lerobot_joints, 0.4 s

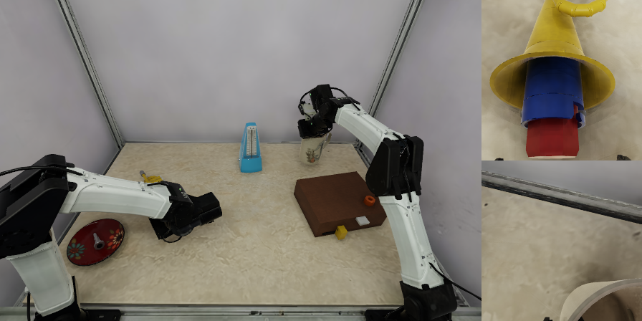R joints 15 139 139 -51 1 -1, 597 -243 156, 61 15 -78, 26 -97 2, 14. L joints -57 102 62 -52 -47 -94, 265 222 71, 60 42 -68, 59 -81 1, 63. Camera -170 7 659, 77 0 -64, 0 -100 0
{"right_j1.pos": 15.0, "right_j2.pos": 139.0, "right_j3.pos": 139.1, "right_j4.pos": -51.1, "right_j5.pos": 1.0, "right_j6.pos": -0.7, "right_grip.pos": 14, "left_j1.pos": -56.8, "left_j2.pos": 102.2, "left_j3.pos": 61.8, "left_j4.pos": -51.8, "left_j5.pos": -47.3, "left_j6.pos": -93.8, "left_grip.pos": 66}

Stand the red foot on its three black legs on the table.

{"right_j1.pos": 15.4, "right_j2.pos": 136.8, "right_j3.pos": 131.4, "right_j4.pos": -43.8, "right_j5.pos": 2.1, "right_j6.pos": -0.8, "right_grip.pos": 0, "left_j1.pos": -53.6, "left_j2.pos": 103.3, "left_j3.pos": 58.0, "left_j4.pos": -44.7, "left_j5.pos": -47.4, "left_j6.pos": -87.7, "left_grip.pos": 66}
